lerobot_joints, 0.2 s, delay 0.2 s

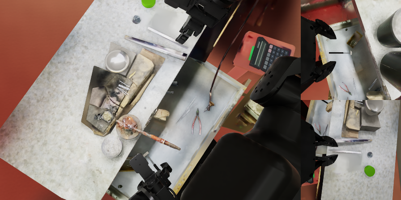R joints -11 -113 29 -124 -122 40 -21, 326 -414 75, 25 3 -97, 11 -99 0, 32. L joints -55 52 -110 -141 114 9 80, 145 98 -65, 13 -5 -99, -34 -94 0, 90. Camera 212 8 875, 10 -17 -98, -86 -51 0
{"right_j1.pos": -10.5, "right_j2.pos": -112.7, "right_j3.pos": 29.3, "right_j4.pos": -123.9, "right_j5.pos": -121.9, "right_j6.pos": 40.0, "right_j7.pos": -21.0, "right_grip.pos": 31, "left_j1.pos": -54.6, "left_j2.pos": 51.7, "left_j3.pos": -110.1, "left_j4.pos": -140.7, "left_j5.pos": 113.6, "left_j6.pos": 9.3, "left_j7.pos": 79.9, "left_grip.pos": 86}

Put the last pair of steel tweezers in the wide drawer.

{"right_j1.pos": -6.4, "right_j2.pos": -109.6, "right_j3.pos": 23.0, "right_j4.pos": -120.4, "right_j5.pos": -125.1, "right_j6.pos": 42.2, "right_j7.pos": -24.9, "right_grip.pos": 31, "left_j1.pos": -54.6, "left_j2.pos": 51.7, "left_j3.pos": -110.1, "left_j4.pos": -140.7, "left_j5.pos": 113.6, "left_j6.pos": 9.3, "left_j7.pos": 79.9, "left_grip.pos": 86}
